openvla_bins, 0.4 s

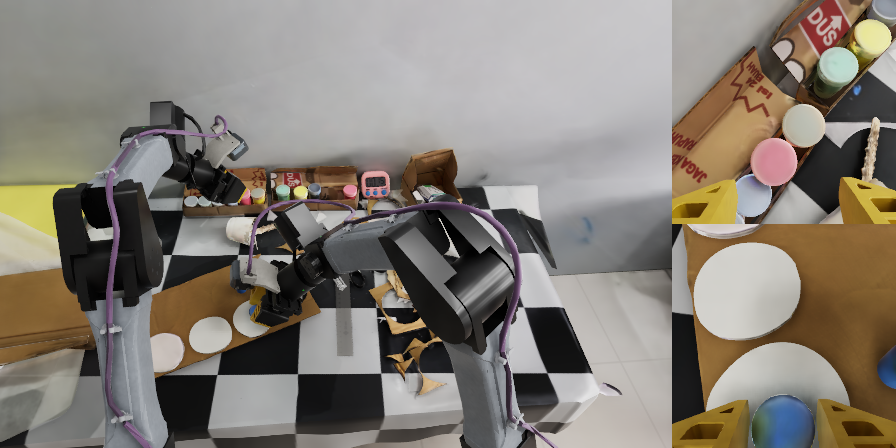R -145 154 780, -72 55 42, -17 -73 66, 27. L -214 -82 902, 49 17 85, 69 53 -50, 45. Camera 723, 0 -66 -75

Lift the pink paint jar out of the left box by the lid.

128 128 128 128 128 128 43 128 128 128 128 128 128 127
